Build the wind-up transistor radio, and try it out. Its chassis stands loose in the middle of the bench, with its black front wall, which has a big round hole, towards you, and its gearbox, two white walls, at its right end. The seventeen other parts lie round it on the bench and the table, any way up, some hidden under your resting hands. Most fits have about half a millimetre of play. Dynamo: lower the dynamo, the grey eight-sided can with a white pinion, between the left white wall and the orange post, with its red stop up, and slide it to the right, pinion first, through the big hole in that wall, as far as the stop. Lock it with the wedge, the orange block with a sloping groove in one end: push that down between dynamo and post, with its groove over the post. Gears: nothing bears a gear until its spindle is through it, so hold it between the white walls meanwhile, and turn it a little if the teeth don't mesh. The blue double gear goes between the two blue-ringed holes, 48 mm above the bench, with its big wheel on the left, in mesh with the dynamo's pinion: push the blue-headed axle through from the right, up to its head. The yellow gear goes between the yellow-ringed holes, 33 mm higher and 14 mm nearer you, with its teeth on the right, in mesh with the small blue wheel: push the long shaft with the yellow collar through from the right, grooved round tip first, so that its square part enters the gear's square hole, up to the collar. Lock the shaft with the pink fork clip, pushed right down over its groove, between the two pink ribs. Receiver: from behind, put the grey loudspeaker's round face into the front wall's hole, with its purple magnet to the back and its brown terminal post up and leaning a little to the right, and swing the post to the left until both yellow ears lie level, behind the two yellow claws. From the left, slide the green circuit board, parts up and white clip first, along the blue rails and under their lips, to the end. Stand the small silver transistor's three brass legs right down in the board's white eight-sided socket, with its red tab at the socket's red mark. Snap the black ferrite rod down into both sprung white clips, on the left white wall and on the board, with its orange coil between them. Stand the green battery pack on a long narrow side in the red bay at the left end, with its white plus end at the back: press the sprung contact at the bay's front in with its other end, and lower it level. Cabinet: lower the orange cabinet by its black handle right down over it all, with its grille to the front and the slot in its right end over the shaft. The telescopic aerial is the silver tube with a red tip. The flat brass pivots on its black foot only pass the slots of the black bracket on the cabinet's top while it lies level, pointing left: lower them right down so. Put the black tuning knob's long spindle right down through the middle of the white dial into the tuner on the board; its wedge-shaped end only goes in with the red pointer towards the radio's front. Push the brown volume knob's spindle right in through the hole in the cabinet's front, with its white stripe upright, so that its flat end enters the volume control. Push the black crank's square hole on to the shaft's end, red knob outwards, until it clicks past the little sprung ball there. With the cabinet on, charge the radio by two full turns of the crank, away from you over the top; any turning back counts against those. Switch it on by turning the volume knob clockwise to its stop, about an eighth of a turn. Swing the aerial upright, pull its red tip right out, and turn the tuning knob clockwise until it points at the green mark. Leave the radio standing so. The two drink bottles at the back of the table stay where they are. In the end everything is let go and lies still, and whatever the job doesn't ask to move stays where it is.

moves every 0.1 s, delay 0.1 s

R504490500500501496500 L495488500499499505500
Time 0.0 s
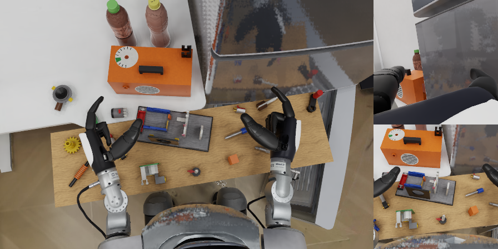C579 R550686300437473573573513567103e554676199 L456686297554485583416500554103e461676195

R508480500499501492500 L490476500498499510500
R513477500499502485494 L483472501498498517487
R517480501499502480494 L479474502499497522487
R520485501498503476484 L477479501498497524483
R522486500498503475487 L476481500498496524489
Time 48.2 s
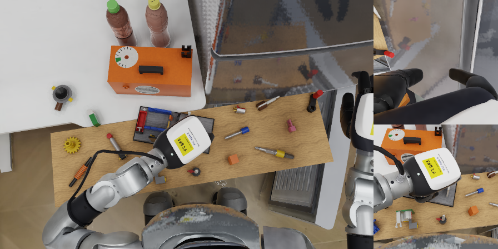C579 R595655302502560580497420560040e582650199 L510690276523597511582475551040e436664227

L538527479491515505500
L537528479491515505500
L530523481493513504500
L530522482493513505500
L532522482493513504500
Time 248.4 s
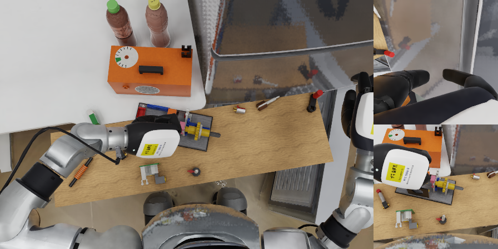C579 R595655302502560580497420560020e570673209 L487686289515582556594506466016e427630233

L498524501
L498523501
L498516501
L498514501
L499513501
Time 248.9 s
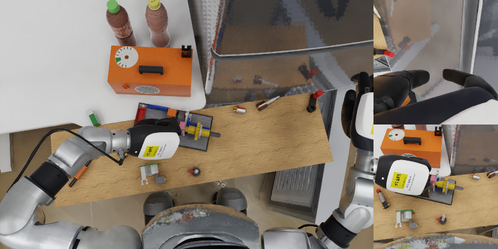C579 R595655302502560580497420560020e570673209 L486694289515582556594506466016e427634235

L499514500
L499510500
L499509499
L499509499
L499511499
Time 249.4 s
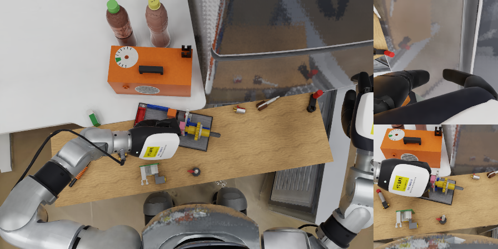C579 R595655302502560580497420560020e570673209 L486698289515582556594506467016e428636235

L500511499
L500510499e502499504
L500507499e501497504
L499506497
L500504496
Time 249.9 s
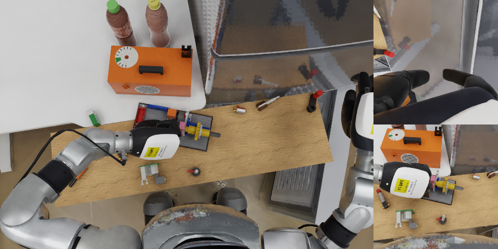C579 R595655302502560580497420560020e570673209 L486701289514581556594507466016e428636236

L500501498
hold
hold
L502501498
hold
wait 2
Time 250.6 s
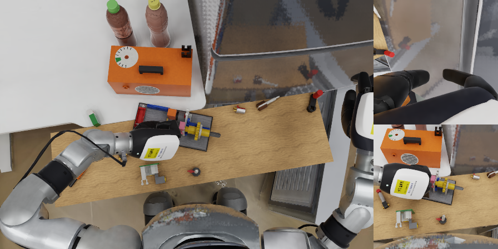C579 R595655302502560580497420560021e570673209 L486701289514581556594507466016e428636236

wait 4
L500500498
L500500497
L499500496
L499500498
L498500499
hold
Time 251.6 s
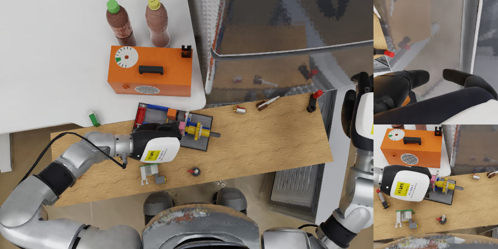C579 R595655302502560580497420560021e570673209 L486701288515582556594506466016e428636235

hold
L498500498
L497501496500499500490
L497501497
L498501498
L498501499
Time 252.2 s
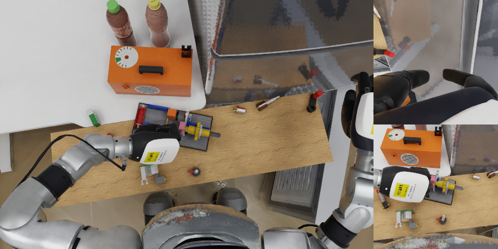C579 R595655302502560580497420560021e570673209 L486701287515581556594506467016e427635235

L498501499
L498501499
L498501499
L499501499
L499501499
L499501500
L499501500
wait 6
L500500500
hold
hold
hold
hold
L499501499
hold
hold
hold
hold
hold
L499500498
L499500498
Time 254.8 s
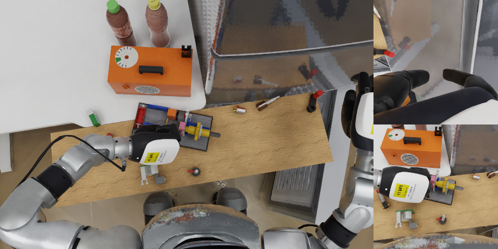C579 R595655302502560580497420560021e570673209 L486701287515581556594506467016e427635234

hold
hold
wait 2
L500501500499502501490
L501501500498503501490
L501501500498502501490
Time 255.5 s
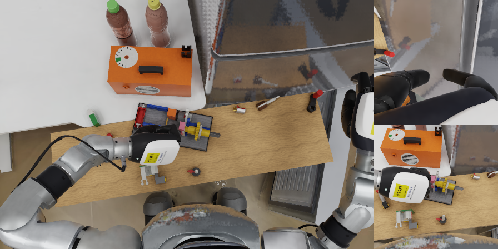C579 R595655302502560580497420560021e570673209 L486701286515582556594506465016e427635234

hold
hold
hold
L501500500498500500490
L502500501496500500490
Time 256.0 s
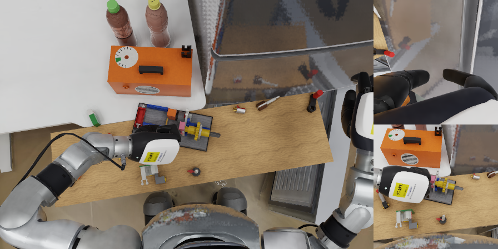C579 R595655302502560580497420560021e570673209 L486701286515582555593507464016e428635235

L502500500496500500490
hold
hold
hold
L498499500498500493490
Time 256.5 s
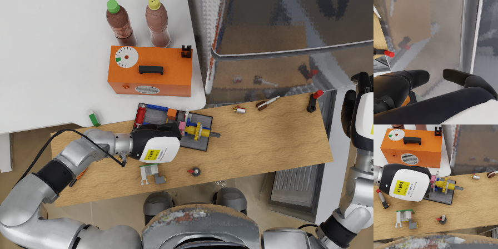C579 R595655302502560580497420560021e570673209 L486701287515584552593506465016e428636236

L495499501497500487490
L494498502496501482490
L493499504496501482490
L495499503498500488490
L498499502500500494490
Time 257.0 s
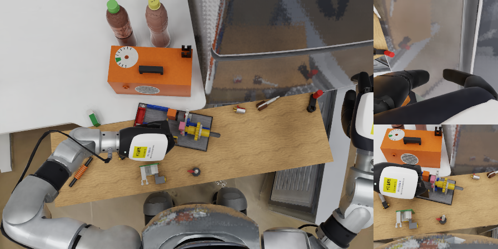C579 R595655302502560580497420560021e570673209 L484700287533582548592484464016e428639236

hold
hold
hold
hold
L500500500500500500514
